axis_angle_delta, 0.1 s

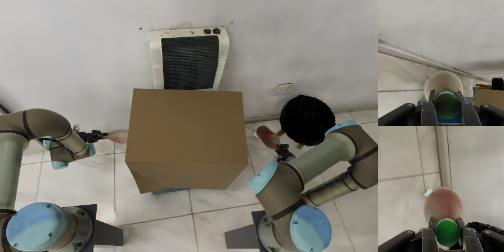R 496 -620 313, 75 0 -67, 67 0 75, 32. L 567 461 266, 39 -77 -50, 13 -49 86, 30. Camera -50 14 1567, 48 -6 -88, 1 -100 7

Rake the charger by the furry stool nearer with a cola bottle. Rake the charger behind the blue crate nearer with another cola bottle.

right position: 3.9 0.0 -2.5; rotation: 0.02 -1.00 0.00 5.2; gripper: 0.0
left position: 2.6 -6.5 -2.6; rotation: -0.97 -0.25 -0.01 5.6; gripper: 0.0
